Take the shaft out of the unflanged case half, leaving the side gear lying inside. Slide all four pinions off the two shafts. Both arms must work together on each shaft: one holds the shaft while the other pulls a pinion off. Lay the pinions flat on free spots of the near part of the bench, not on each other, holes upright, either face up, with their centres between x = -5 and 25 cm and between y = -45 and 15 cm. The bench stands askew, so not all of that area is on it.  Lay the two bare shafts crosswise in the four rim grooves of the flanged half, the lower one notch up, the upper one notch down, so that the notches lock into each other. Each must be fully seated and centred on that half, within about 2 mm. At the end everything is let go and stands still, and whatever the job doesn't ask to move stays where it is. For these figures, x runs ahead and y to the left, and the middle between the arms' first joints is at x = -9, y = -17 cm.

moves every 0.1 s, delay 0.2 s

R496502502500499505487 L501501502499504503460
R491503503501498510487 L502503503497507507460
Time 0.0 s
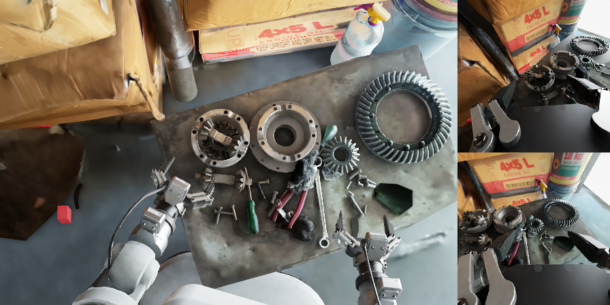C581 R576791267508558581599500490101e564715120 L478791294535559572590500456100e410715164

R491505504501497512491 L504502508496513512460
R490507504500497514500e517505506 L507502510494518515470
R488508506501496519500e519508510 L507501513494520517482
R484509507501495523500 L509501514494521518492
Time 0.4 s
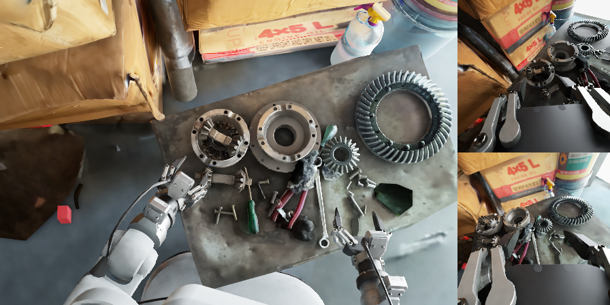C581 R571792268496558582598516493089e566716121 L478794294536569563583508444055e405716173

R485512507501495523500 L509501514493522518500
R484512508501495523500 L509501514494522517500e424420702
R484514507500495524500 L493513509491526525500e458399709
R482513508501494525500 L475521512490527531500e499390693
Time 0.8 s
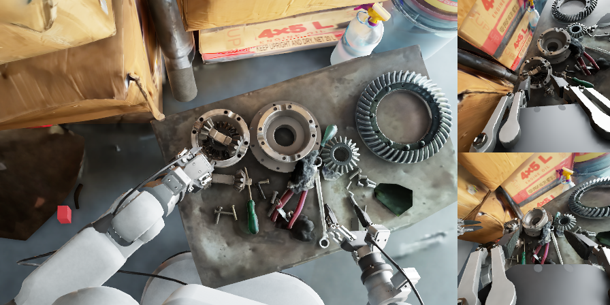C581 R561795272468548582585553502089e573722128 L489793299539581545559515421042e388715212

R482513507501494525500 L460525521491529534500e525386673
R482514507500495524500 L446529531491532538500e547375663
R481515508500495524500 L437533544493536537500e556378642
R480514508500495525500 L432535556493540536500e565384624
